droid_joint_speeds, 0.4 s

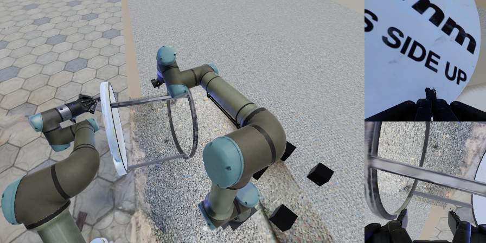R joints 82 -86 93 -128 -96 -3, 650 -229 675, 49 -16 -86, 12 99 -11, 64. L joints 87 -45 72 -173 -152 53, 802 105 614, 35 -90 -26, 90 24 36, 1. Camera -69 118 1321, 53 -34 -77, -54 -84 0

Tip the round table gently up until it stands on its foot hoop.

[-0.15, 0.06, -0.14, 0.22, 0.16, -0.08, 0.28, 0.00, 0.00, 0.00, 0.00, 0.00, 0.00, 1.00]
